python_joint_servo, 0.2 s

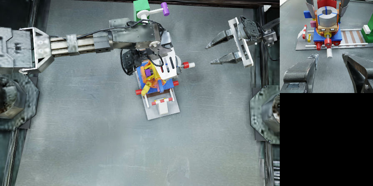R joints -72 -7 53 -104 -73 46, 156 -204 144, -27 88 -38, 96 29 0, 42. L joints 13 28 -26 -1 71 174, 118 -79 152, 4 -26 -96, -96 -29 4, 64. Camera -184 7 948, 25 1 -97, 5 -100 1
right.servo_j([-1.258, -0.122, 0.929, -1.818, -1.275, 0.804])
right.gripper.move(0.042)
left.servo_j([0.230, 0.492, -0.459, -0.016, 1.235, 3.044])
left.gripper.move(0.064)

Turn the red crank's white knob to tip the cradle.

left.servo_j([0.233, 0.470, -0.483, -0.009, 1.236, 3.047])
left.gripper.move(0.065)
